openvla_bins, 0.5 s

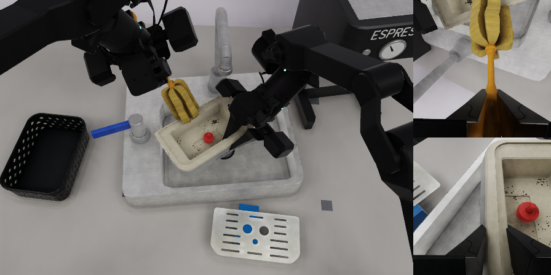R 49 8 704, -59 67 45, -57 -74 35, 21. L -91 -141 633, 26 8 96, -92 34 22, 12. Camera 710, 0 -52 -85

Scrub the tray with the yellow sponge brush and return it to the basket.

129 129 129 127 129 128 0 165 105 138 128 128 128 0
